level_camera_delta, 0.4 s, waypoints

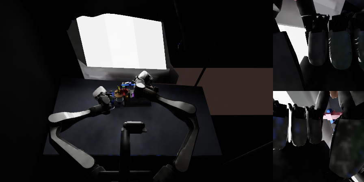R 105 942 678, 26 96 2, 5 0 -100, 20, tips 30 97 69, 32 51 73, 19 75 5, 35 73 -7, 50 72 -24. L -180 1029 660, 57 50 65, -77 5 64, 21, tips 38 -101 66, 37 -55 68, 19 -76 8, 34 -73 -5, 46 -74 -24. Camera 1137, 1 82 57, 100 -2 0

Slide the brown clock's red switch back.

R514501499500501500505t500499500i500500500r500500500 L500500500500500500506t500500500m500500500
